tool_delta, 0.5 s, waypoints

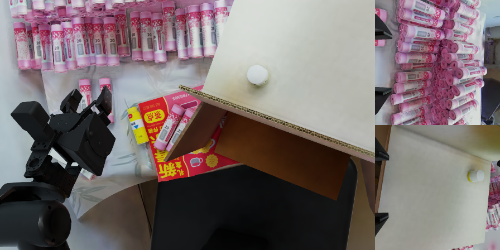R 150 549 30, -57 82 9, 21 3 98, 69. L -454 719 30, 0 65 76, 100 -6 6, 67. Camera 867, -31 95 -5, 95 31 0

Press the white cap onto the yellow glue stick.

R612515553535527457497 L404532456513473476499
